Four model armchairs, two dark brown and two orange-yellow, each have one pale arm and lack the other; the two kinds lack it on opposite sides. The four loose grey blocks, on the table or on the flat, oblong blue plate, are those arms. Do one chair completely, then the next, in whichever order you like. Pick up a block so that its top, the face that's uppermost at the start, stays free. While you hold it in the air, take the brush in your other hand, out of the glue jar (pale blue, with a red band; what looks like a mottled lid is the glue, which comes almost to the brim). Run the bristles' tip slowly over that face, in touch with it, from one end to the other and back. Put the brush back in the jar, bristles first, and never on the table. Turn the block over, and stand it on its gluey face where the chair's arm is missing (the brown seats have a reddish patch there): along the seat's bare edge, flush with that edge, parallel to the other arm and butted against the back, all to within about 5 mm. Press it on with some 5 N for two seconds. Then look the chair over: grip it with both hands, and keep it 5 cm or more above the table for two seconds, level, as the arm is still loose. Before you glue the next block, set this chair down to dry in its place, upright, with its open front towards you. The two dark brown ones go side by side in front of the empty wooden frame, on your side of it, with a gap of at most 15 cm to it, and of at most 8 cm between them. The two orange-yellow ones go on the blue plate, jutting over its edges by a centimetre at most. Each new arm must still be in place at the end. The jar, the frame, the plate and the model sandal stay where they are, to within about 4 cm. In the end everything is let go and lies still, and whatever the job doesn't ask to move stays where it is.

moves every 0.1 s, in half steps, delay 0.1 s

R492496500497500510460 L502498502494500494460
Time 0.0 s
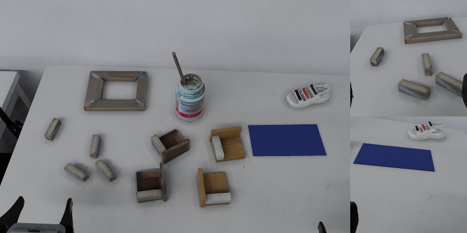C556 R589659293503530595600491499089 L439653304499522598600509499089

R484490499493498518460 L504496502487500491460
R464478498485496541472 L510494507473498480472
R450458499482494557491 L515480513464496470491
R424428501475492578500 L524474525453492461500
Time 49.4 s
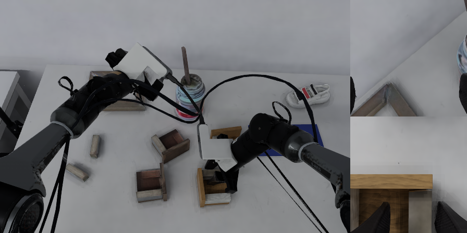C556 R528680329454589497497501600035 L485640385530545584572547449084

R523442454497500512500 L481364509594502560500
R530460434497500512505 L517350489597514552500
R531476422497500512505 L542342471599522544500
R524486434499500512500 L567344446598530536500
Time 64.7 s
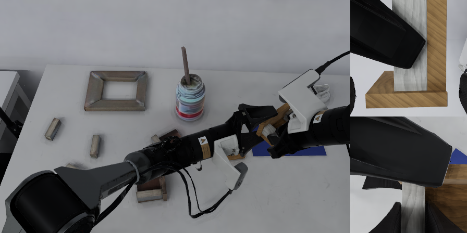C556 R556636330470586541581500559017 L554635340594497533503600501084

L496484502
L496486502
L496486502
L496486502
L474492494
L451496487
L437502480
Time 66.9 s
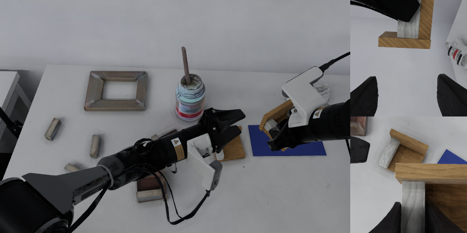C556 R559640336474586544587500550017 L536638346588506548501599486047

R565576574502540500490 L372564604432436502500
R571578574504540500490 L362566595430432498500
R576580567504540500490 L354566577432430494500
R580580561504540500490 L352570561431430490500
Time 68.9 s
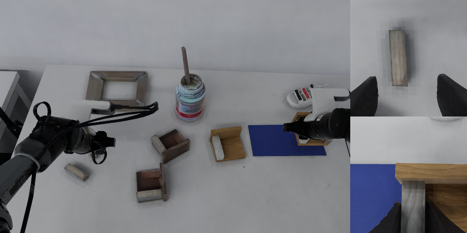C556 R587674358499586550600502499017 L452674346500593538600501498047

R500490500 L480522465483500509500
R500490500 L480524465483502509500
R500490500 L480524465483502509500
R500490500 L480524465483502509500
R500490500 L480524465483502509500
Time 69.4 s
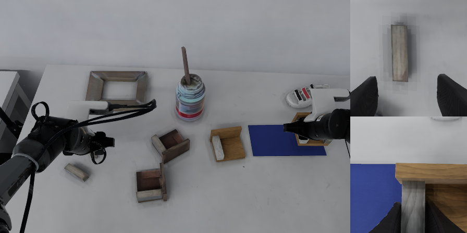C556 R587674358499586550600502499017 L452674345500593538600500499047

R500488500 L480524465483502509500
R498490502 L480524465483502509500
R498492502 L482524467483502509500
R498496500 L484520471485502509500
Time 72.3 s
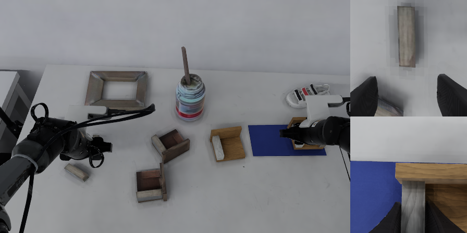C556 R587682359498586551600502501017 L450675342498595532600502499047

R504522494 L496508494
R503518492 L496508494
R503516492496502502520 L496508494
R503516492496502502520 L494508494
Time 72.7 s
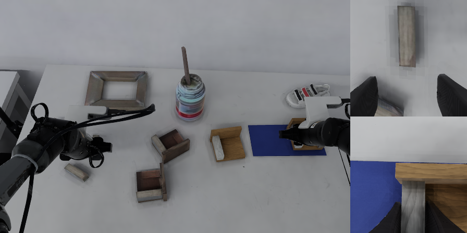C556 R587683359498586552600502501021 L450675342498595532600502499047

R503516490494502502515 L496508494
R505516488494502502500 L496506494
R505516488494502502500 L496506496
R505518488494502502500 L496506496
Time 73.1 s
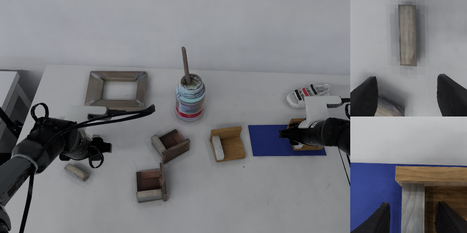C556 R587682360498585552600502501036 L450676342497595532600503499047

R505518488494504502500 L498506496
R505518488494504502500 L498506496
R505518488492504502500 L498506496
R505506486492502502500 L498506496
R505494486494502502500 L498506496
R501474482494504502500 L496506496
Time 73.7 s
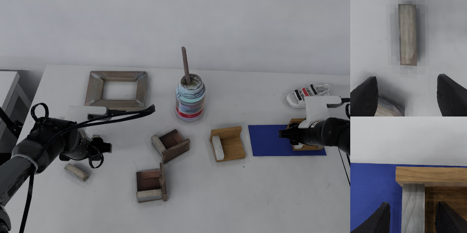C556 R587682359498585552600502501036 L450676342497595532600503499047

R499454482494506504500 L496506496
R476434473495512518500 L496506496
R452422467496516530500 L498506496
R417416453493522551500 L498506496
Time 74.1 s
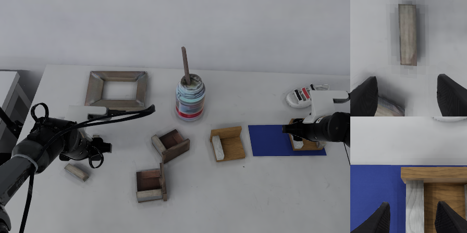C556 R585671357495585553600507497036 L450676342497595531600503499047

R390414445490526565500 L498506498
R372410438487526575511 L498506498
R366408434485522581511 L498506498
R365404428481518583505 L498506498
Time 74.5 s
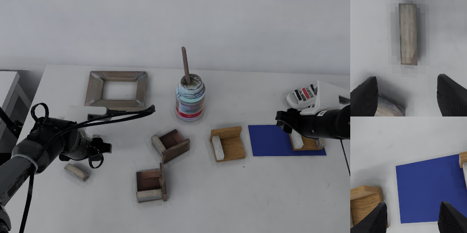C556 R566653350474579555590541484046 L450676341497595531600503499047

R367404424479512583500 L498506498
R371404416475506582500 L498504498
R374402412475500580500
R384398405473494578500
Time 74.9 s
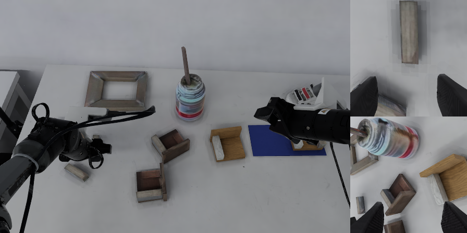C556 R548633339447565554565573477046 L449676341497595530600504499047

R390394403473490576500
R397390396471484576500
R405388392471480574500
R415388387470476572500
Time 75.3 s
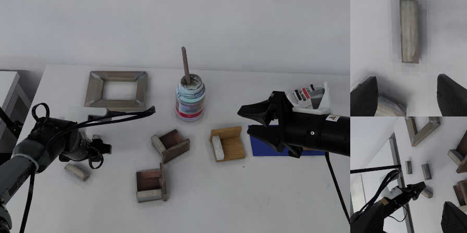C556 R534612325425545549536590473046 L449676341497595530600504499047

R423386385470472570500
R437396390472470564500
R448408397472468558500
R463434422475474544500
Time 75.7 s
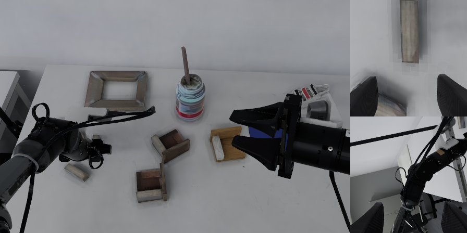C556 R526595310412524540513595471046 L449676341497595530600504499047

R470456444478476533500
R478480469479482523500
R481496487481484517500
R484504495483486513500
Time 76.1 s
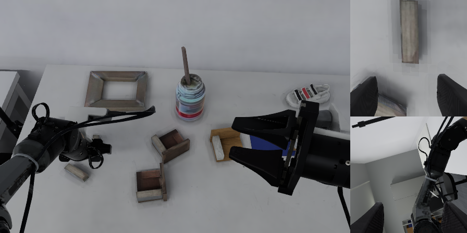C556 R524586301407514534503595469046 L449676341497595530600504499047

R484508497483486511500
R484508499483488511500
R484508499483488511500
R484508499483488511500
R484508499483488511500
R484508501483488511500
R484508501483488511500
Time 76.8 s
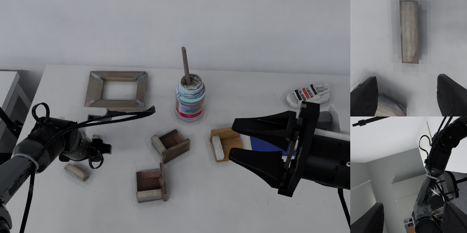C556 R524586300407513533502595468046 L449676341497595530600504499047

R486506503485490509500
R486506503487490509500
R486506503487490509500
R488506503487490509500
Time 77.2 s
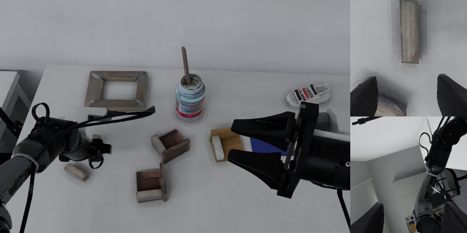C556 R524586300406513532502594467046 L449676341497595530600504499047

R488506503489490509500
R488506505489492509500
R488506507489492509500
R488506507488492507500
R488506507488492507500
R488506507489492509500
R488506505489492509500
R488506505488492507500
R488506505488492507500
R488504505489492509500
R488504505489492509500
R488504505488492507500 L502508508504500498500
R488504505488492507500 L505518516
R488504505489492509500 L508532528508500496500
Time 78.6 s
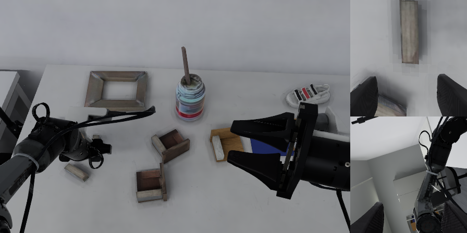C556 R523586300406513531502594466046 L449677342497595530600504499047

R488504505490492507500 L506544536510500495500
R488504505490492507500 L506546534508500496500
R488504505490492507500 L504548526506500498500
R488504507490492507500 L501538514
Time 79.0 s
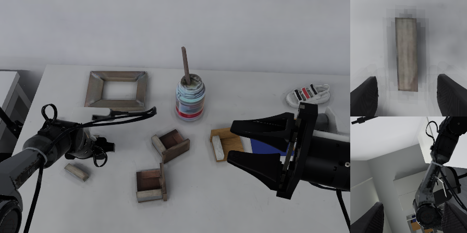C556 R523586300406513531502594466046 L450684347498594533600503498047

R488504507490492507500 L501526510
R488504507490492507500 L500514504
R488504505490492507500 L500506502
R490504505491492509500 L500502500502498498460
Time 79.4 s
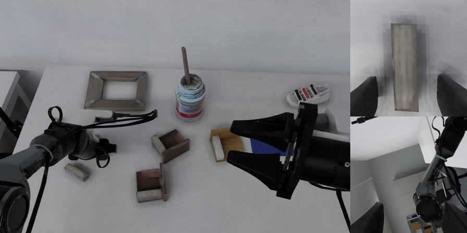C556 R523587300406513531502594465046 L450688348498594533600503498047

R492502502492494506500 L500500498502498498460
R492500500492494506500 L498500498502500498468
R492502500492494504500 L498500498502500498485
R492502500492494504500 L500500498502498498485
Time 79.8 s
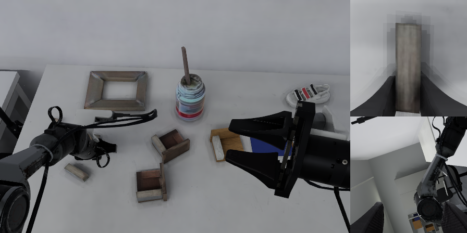C556 R523587301406513531501594465046 L450688348498594534600503498016

R492502500492494506500 L502500498502498498485
R492502500492494506500 L502488498
R492502500492494504500 L502474500
R492502500492494504500 L514452501506496496490
R492502500492494504500 L526428504511494491490
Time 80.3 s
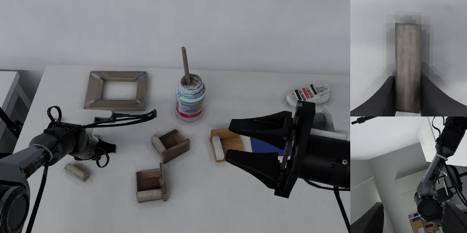C556 R523587301406513531501594465046 L450687348498595532600503499016

R492502500492494504500 L555398511521488481490
R492502500494494504500 L581382511526486472490
R494502500492494504500 L609368507532482460490
R494502500494494504500 L627360504537478450490
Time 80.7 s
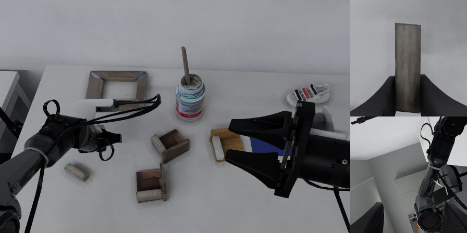C556 R523587301406513531501593464046 L460672349505590542600492505016

R492502500494494504500 L634354492534478440490
R492502502494494504500 L635352484532478436490
R494502500494494504500 L629346472528482430490
R494502500494494504500 L624344462526484428490
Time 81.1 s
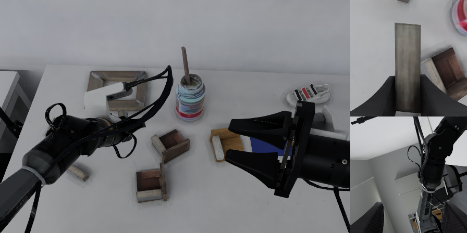C556 R523587301406513531501593464046 L480653346524580555592463514016

R494502500494494504500 L615342449519488425490
R494502500494494504500 L610342439515490423490
R494502500494494504500 L600340428509494421490
R494500500494496504500 L591340418507496419490
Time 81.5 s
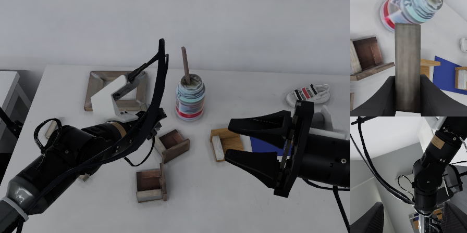C556 R523587301405513530501593464046 L496636337543567561575436517016

L579340409501500418490
L568338402497502416490
L554340394491506416490
L543338391487508415490
